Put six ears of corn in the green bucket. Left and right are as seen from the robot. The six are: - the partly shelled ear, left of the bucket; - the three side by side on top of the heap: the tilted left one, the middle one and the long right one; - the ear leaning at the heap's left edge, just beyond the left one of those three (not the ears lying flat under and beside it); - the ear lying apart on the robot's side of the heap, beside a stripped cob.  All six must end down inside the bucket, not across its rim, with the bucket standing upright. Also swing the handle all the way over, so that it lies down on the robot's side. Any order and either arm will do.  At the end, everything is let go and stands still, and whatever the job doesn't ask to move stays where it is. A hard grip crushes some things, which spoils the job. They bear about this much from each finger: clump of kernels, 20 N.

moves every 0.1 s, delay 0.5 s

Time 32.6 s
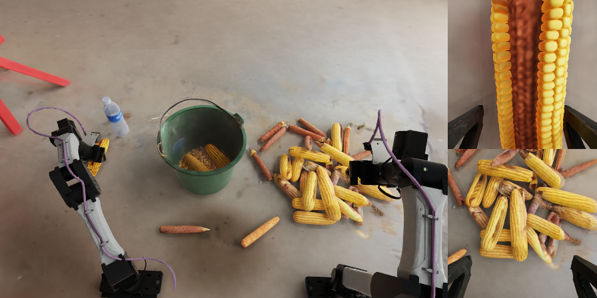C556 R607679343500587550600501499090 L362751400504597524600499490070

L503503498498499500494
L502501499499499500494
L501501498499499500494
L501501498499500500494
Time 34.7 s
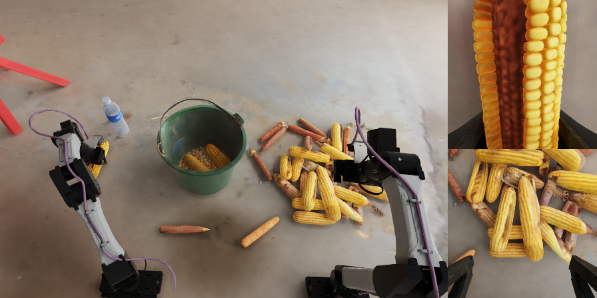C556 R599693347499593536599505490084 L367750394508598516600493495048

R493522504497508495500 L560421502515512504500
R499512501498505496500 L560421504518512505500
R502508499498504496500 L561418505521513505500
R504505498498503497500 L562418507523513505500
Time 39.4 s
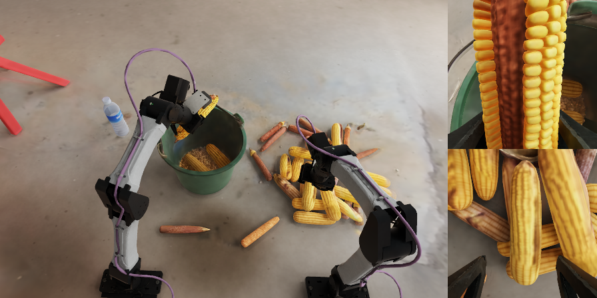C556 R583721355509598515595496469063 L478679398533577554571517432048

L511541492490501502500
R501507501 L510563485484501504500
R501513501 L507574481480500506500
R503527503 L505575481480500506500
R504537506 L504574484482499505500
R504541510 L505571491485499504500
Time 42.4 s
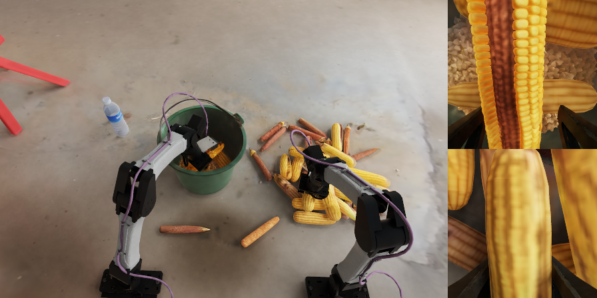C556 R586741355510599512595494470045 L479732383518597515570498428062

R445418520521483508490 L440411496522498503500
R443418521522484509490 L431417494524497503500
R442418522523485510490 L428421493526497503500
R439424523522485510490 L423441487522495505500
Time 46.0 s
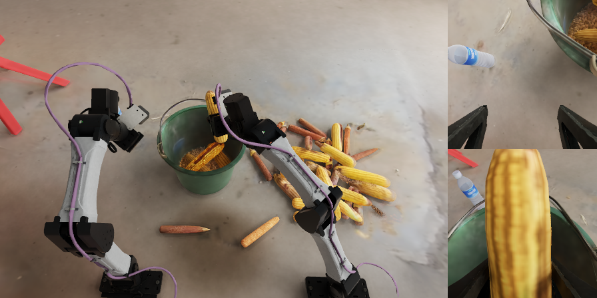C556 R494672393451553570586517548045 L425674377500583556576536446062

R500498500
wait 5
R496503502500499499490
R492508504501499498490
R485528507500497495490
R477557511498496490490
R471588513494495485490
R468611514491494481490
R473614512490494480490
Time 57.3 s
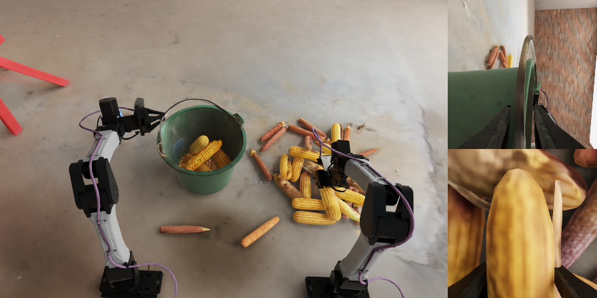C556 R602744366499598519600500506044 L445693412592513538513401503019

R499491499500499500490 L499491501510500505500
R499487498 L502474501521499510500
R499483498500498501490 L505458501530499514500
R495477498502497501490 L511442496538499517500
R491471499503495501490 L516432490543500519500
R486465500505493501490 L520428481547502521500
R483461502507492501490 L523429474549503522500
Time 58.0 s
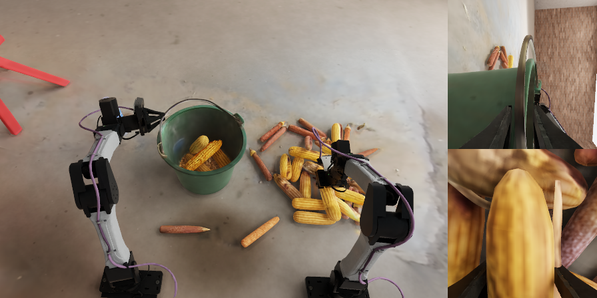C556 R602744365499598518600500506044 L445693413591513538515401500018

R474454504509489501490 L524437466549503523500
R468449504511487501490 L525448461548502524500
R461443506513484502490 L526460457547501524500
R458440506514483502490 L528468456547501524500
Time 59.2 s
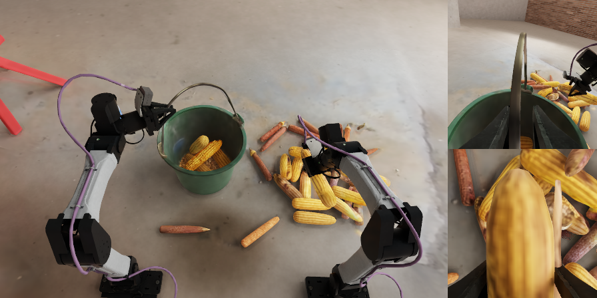C556 R580713369490593535594497533044 L464651382587508549550487414018

R438424507524480508490 L520534466547501524500
R435425507524480509490 L517538469547502524500
R432430509524480510490 L513543476547502524500
R429434511523480510490 L511548481546502524500
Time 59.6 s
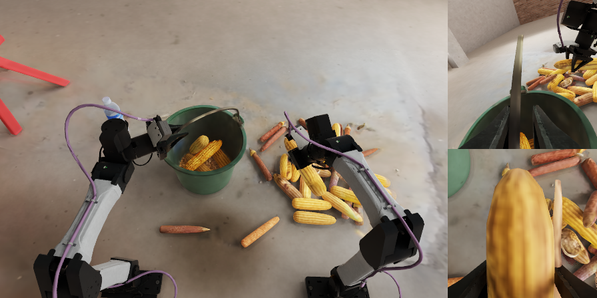C556 R563697371480586546586493550044 L475655363588506547542536417018

R425433513525481512490 L508550488541502523500
R421429513527481514490 L505550493537502521500
R417429512529481516490 L502541499530501517500
R414430512529480518490 L501535502525501514500
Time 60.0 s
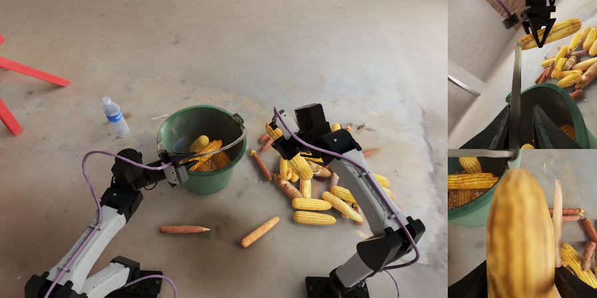C556 R546677372466575557577487563044 L482665350589506544527572436018

R415445513526482518490 L500526505517500510500
R418458513524483517490 L500522505511500508500
R426484514518486513490 L500515505506499505500
R432500515514487511490 L500515504501499503500
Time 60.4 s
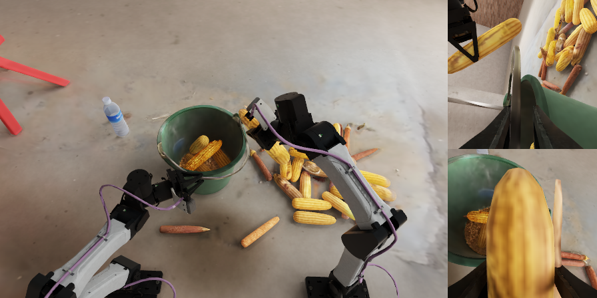C556 R521660374447559561563479575044 L485685342590511542502595470018

R450502513511490508490 L500515504497499502500
R464497511509493508490 L500515503496499502500
R481480506510496509490 L499515503495498502500
R490467502511497510490 L499515503495498502500
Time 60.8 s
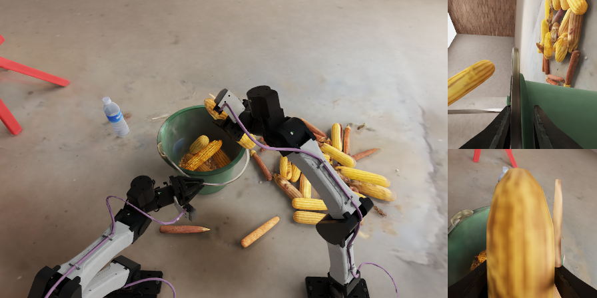C556 R495652378431543558551473581044 L485691341590511542492599489018

R493461500512497510490 L499515503495499502500
R493462500511497510490 L500515502495499502500
R494463500511498509490 L499514501494499502500
R494463500511498509490 L499513500494499502500
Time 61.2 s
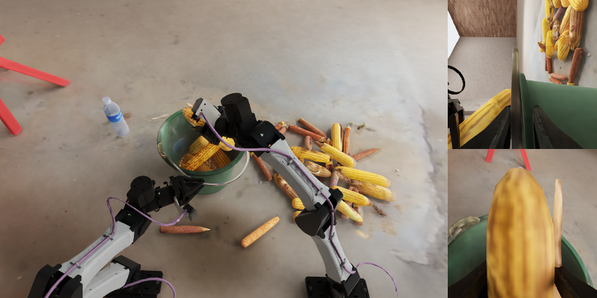C556 R480665382426544552544473586044 L485691342590510542492599493018

R494468501510498509490 L499514500494499502500
R495474500508498507490 L499514500494499502500
R497480500506499506490 L499514500494499502500
R499486500504500504490 L499512500494499502500
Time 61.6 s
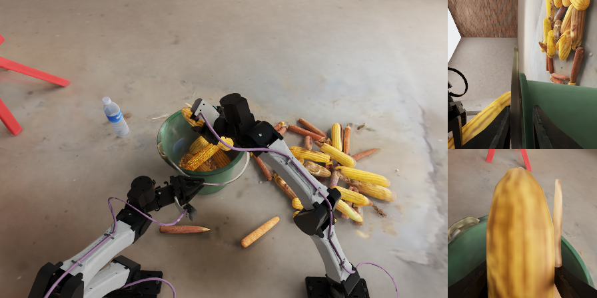C556 R479665382426543552544473586044 L485691342590509542492600494018

R500490500503500502490 L498512500494499502500
R502492498 L498512500494499502500
R503494498 L498512500494499502500
R503494498 L499512500494499502500
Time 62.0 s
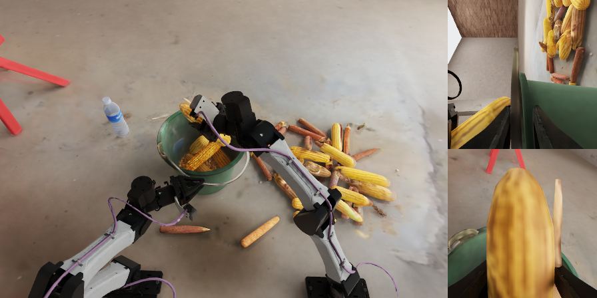C556 R478659382423536553544470585044 L485691342590509542492600495018

R503494498 L499512500494499502500
R502495498 L498512500494499502500
R502496499 L498512500494499502500
R501498500 L498512500494499502500
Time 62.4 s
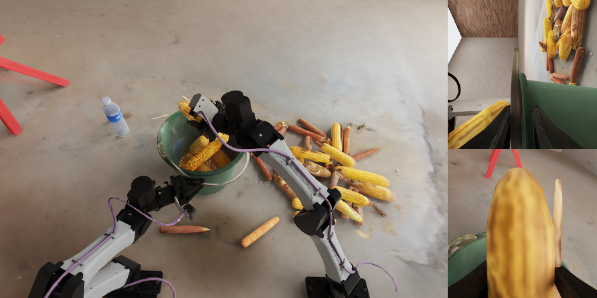C556 R477658383422533553544469584044 L485691342590509542492600495018

L499512500494499502500
L499512500494499502500
R500506501 L498512500494499502500
R500509501 L498512500494499502500
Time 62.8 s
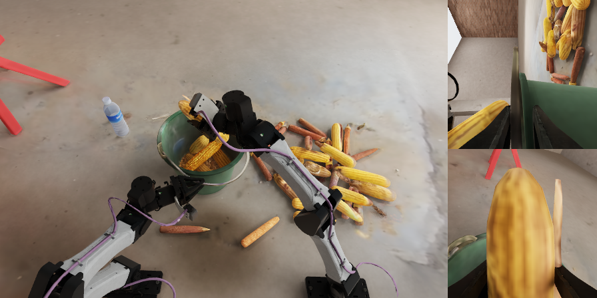C556 R477656382422532553544468584044 L485691342590509542492600495018

R499508501 L499512500494499502500
R499507502 L499512500494499502500
R499507502 L498512500494499502500
R499506502 L498512500494499502500
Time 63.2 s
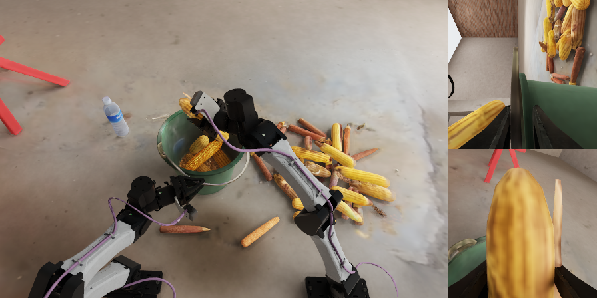C556 R478654382421530554545468583044 L485691342590509542492600495018

R499505502 L499512500494499502500
R499505502 L499512500494499502500
R495507504498501502490 L499506500494499502500
R491510505497501503490 L500501500495499502500
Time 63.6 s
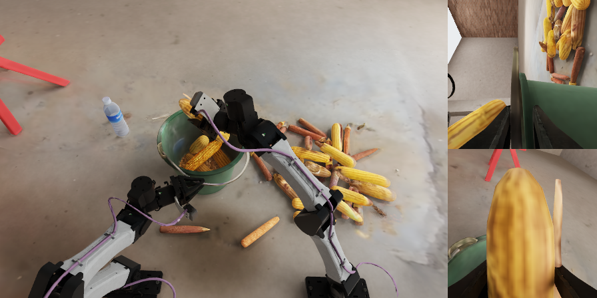C556 R478654382422531554544468584044 L485691342590509542492600495018

R483525508493502504490 L500501500495499502536
R476536510489502505490 L501502501495499502536
R470561512483503503490 L496500495496502501521
R467582513478504500490 L492491489500504499500
R470597511474505497490 L482489482500505499500
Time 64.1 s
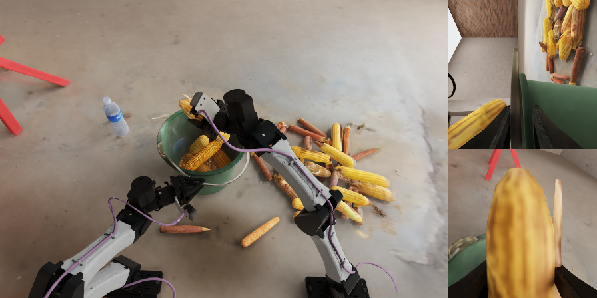C556 R478656382422532554544468584044 L485691342590509542492600494018

R473600507472506495490 L474488476500506499500
R479593504474506495490 L469486476502504498500
R483584502476507495490 L469483478504504498500
R489566501481506497490 L477481484506503498500
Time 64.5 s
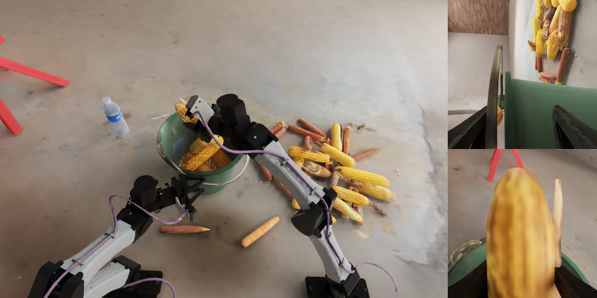C556 R473663383421534552547477586044 L485696342589517543488598486054

R492551501485506498490 L484478489508503498500
R494539502490505499490 L494480491508504498500
R495536503493504499490 L499480493508504498500
R497533502494502498490 L501479494509504498500
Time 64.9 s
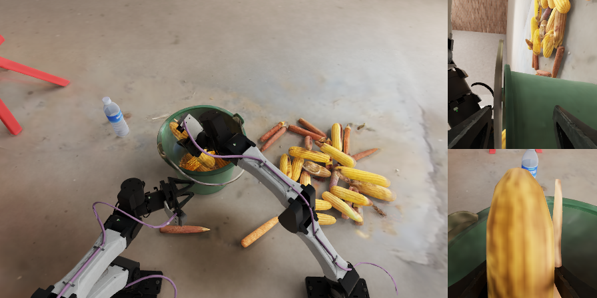C556 R465689385425548545549494587044 L477695338589518543488598483054

R499531500494502498490 L501479496509504498500
R499527500495501498490 L501478496510503498500
R499524500495501498490 L501478497510503498500
R499515500497501499516 L500479498510502498500
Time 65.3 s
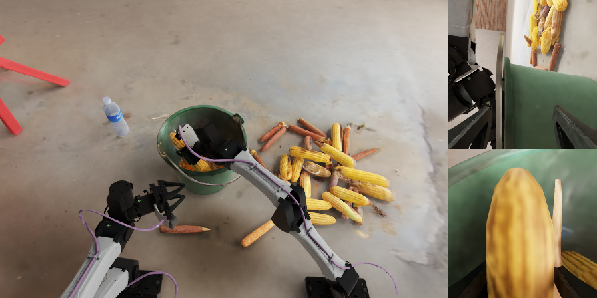C556 R462707385429558541553505584044 L470695336588519544489597480054

R499513501497501500516 L500482500508502498500
R499513500497501499512 L500487501506501499500
R501517499496501498500 L500490501504500500500
R502518498495501497500 L500494501
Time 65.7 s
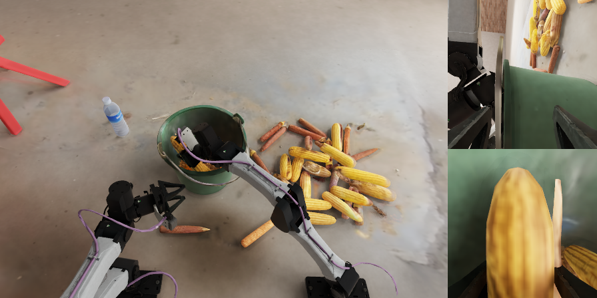C556 R462712385431560540554507584044 L470695335588519543489597480054

R502518499496501497500 L500497501
R506512497496501497500
R510505496497502496500
R522488495497506496500
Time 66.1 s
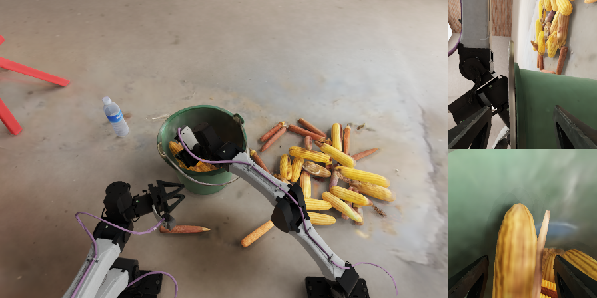C556 R461711385430558541554507584058 L470691334590514542490599487054

R534465494498509496500
R552442497500514496500
R563423501502517498500
R575419506503520499500
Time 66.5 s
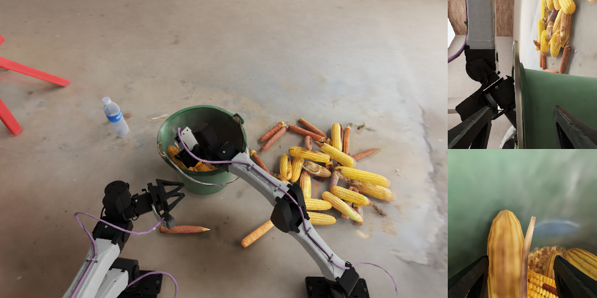C556 R461711385430559540555508583058 L470690335590513542490599489054

R583426511502522498500
R587444511499524495500
R588459509497525493500
R590475507493526491500
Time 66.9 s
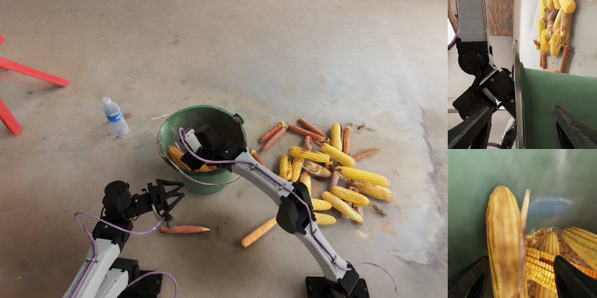C556 R469710382437566541561509579058 L470690335590513542490599489054

R593480506492527490500
R596489506491528489500
R597492506491528489500
R589505503490527488500
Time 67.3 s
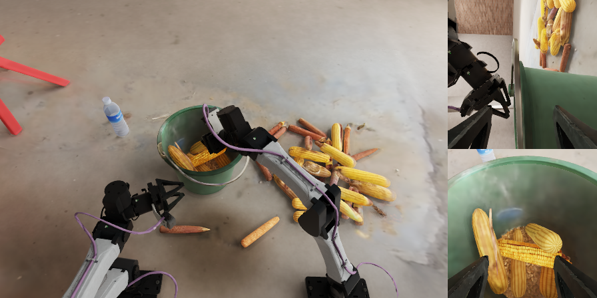C556 R491686386447564556576507564058 L470690335589514543490599489054

R581515501489526487500
R568534498487523484496
R558550497485521483500
R551569497483519481500
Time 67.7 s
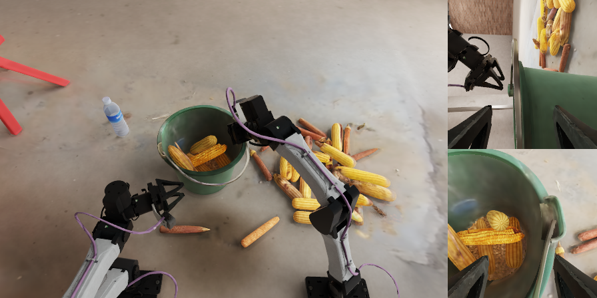C556 R517684390469573561591504541058 L470690335589514543490599489054

R547583497481518480500
R544587496481516480500
R542583495483514481500
R537568493487512483500
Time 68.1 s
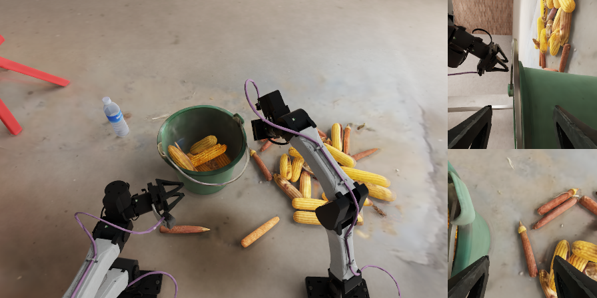C556 R539689393493581558598496517056 L470690335589514543490599489054

R533556493490510486500
R525538494493507489500
R521527494495505491500
R516515495496503493500
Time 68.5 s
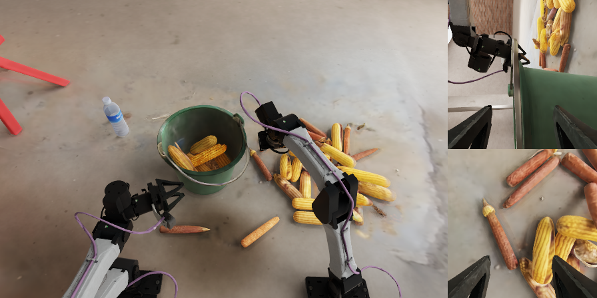C556 R549709393513589544599484505055 L470690335589514543490599489054

R514509494497502494500
R513506494497502495500
R513506494497501495500
R513506494496501495500
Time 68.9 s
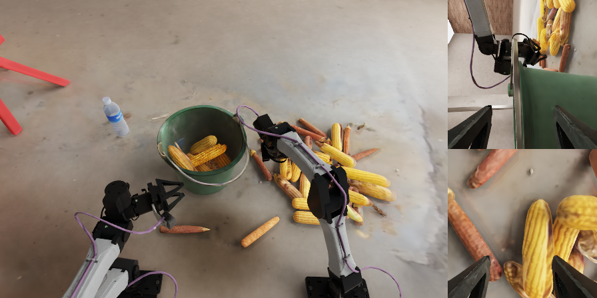C556 R557730391528591530596471498055 L470690335589514543490599489054

R513506493496501495500
R511504494497501496500
R508504494497501497500
R505502495498500498500
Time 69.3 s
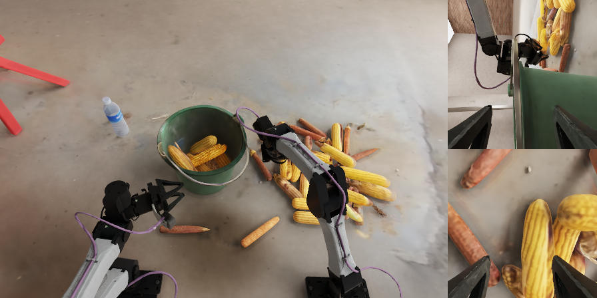C556 R558731391529591530595470497055 L470690335589514543490599489054

R502499498
hold
hold
R499498500
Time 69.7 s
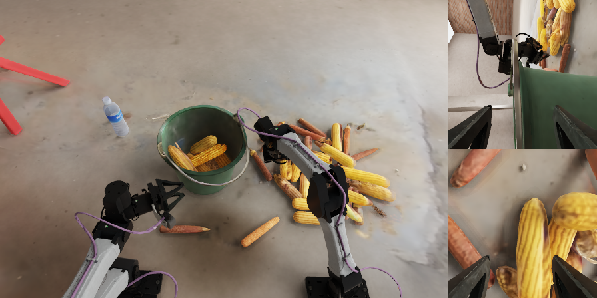C556 R560733391532590529595468497055 L470690335589514543490599489054

hold
R499498501
hold
hold
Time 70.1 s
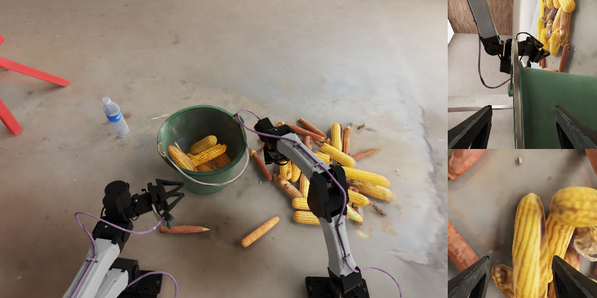C556 R561733390533590527594466497055 L470690335589514543490599489054

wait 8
R502503502500500499500
R505508503499499497500
R511519506499499495500
R516531509498499493500
R519539510498499493500
R519543508497499493500
R516538507498499495500
R512532508499499496500
R509527508
R508526506
R506522502
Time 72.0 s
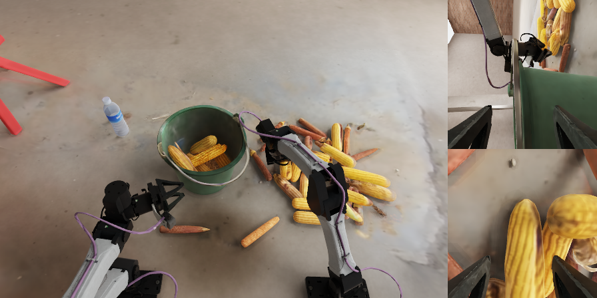C556 R564737392536589527593463497055 L470690335589514543490599489054

R505518500
R504514499
R504513498
R504513498499500498492
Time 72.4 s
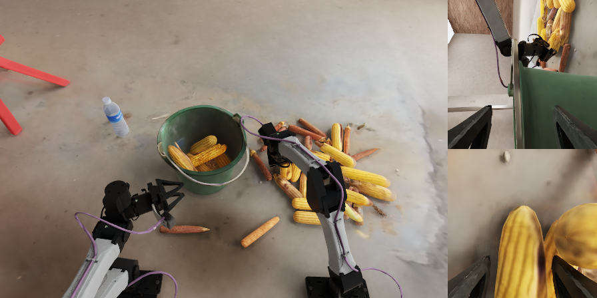C556 R568746394539588526592460498055 L470690335589514543490599489054

R504513498499500498492
R503511498499500499485
R501509499499500500485
R500507499499500500485
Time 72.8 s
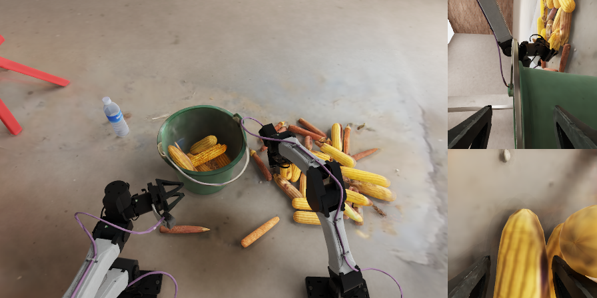C556 R569747395539588526592460499055 L470690335589514543490599489054

R500507499499500500492
R500507499499500500492
R494503496498498504492
R489498493497496508490
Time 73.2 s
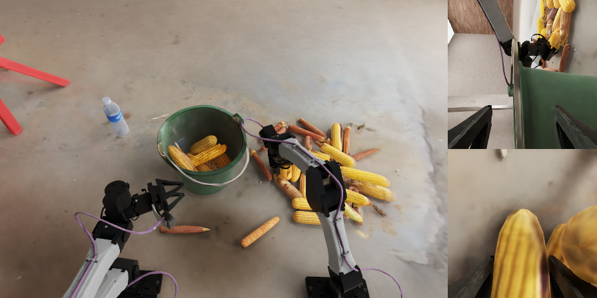C556 R570749395541588526591458499047 L470690335589514543490599489054

R484490490498495512490
R480480487498494515490
R474469485499492518490
R470458483499490518490
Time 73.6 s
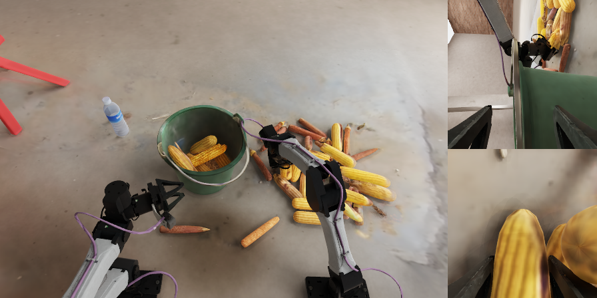C556 R570749395541588526591458499047 L470690335589514543490599489054

R464436485504488519490
R460415491509487519490
R459394497516486519490
R460383500519486519490
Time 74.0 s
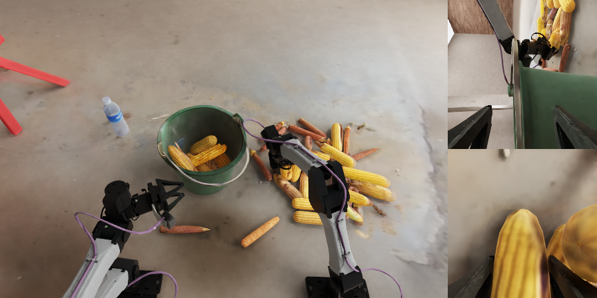C556 R569749394536589528593463500047 L470690335589514543490599489054

R462378503522486518490
R462377505524486517490
R459379502525485517490
R457381500526485517490
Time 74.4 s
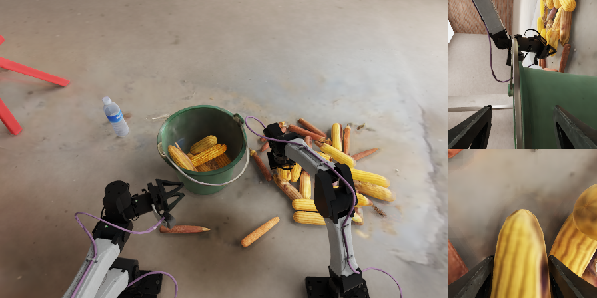C556 R562740389520594528597477509047 L470690335589514543490599489054

R448384497526482517490
R441386495527481517490
R431391493528478517490
R425398492528477517490
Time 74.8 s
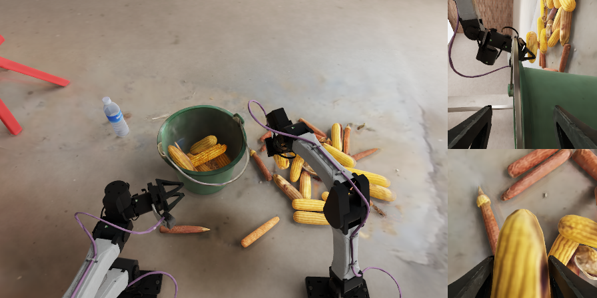C556 R554716391505590543598487517047 L470690335589514543490599489054

R417414494527476517490
R411429498526476517490
R410457500522477514490
R411474500519478512490
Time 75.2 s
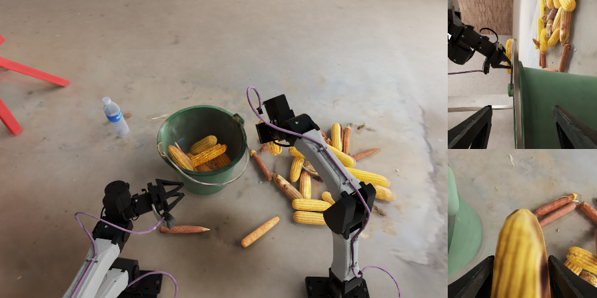C556 R540692394488579560596493529047 L470690335589514543490599489054

R427485500515482510490
R440485501513485509490
R460475500512489509490
R472465499512492510490
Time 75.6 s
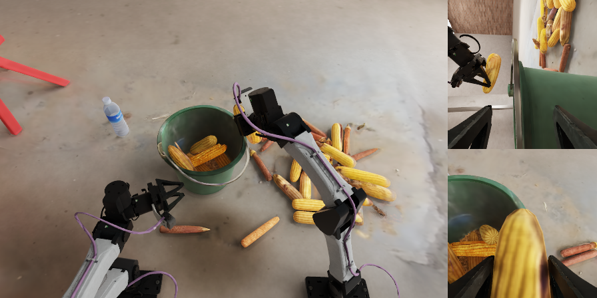C556 R514672394463561570587495550047 L470690335589514543490599489054

R484455498511495511490
R488449497511496512490
R490450497511496511490
R490452496510496511490
